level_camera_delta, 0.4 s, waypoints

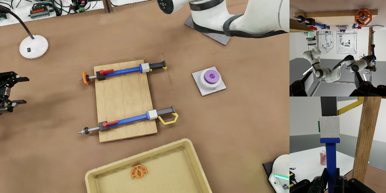R 268 445 716, 60 12 79, 80 -12 -59, 19. L -417 599 254, 99 0 11, -11 0 99, 82. Camera 778, 0 93 36, 100 0 0

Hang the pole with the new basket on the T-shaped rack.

R500500500500499500529 L550510530496499526457
